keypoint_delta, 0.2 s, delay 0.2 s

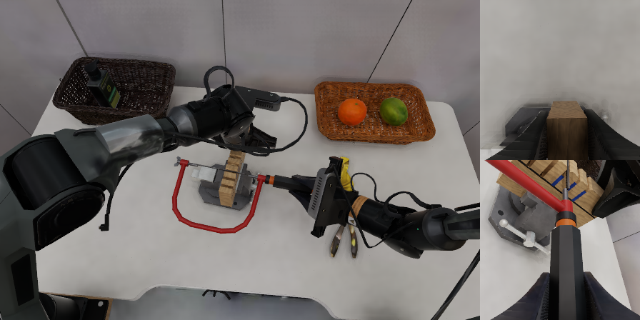R 121 580 275, -68 43 59, 16 -71 69, 24. L -1 578 380, 7 94 34, 97 1 -23, 26. Camera 699, 0 86 50, 100 0 0

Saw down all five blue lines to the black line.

R544502485507488517499522484 L500500500474500506526500494
